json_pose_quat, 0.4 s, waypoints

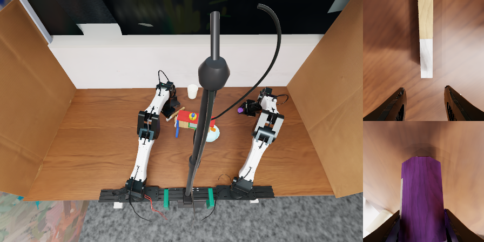R 498 -368 66, 39 45 -80, -91 4 -41, 34. L 470 116 58, -1 3 -100, -75 -66 -2, 32. Camera -184 42 995, 55 -2 -84, -2 -100 1
{"right": {"position": [0.498, -0.368, 0.066], "rotation": [0.313, -0.691, 0.651, 0.014], "gripper": 0.034}, "left": {"position": [0.470, 0.116, 0.058], "rotation": [0.013, -0.911, 0.413, 0.010], "gripper": 0.032}}

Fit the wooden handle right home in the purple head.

{"right": {"position": [0.469, -0.343, 0.095], "rotation": [0.344, -0.505, 0.775, 0.161], "gripper": 0.020}, "left": {"gripper": 0.033}}
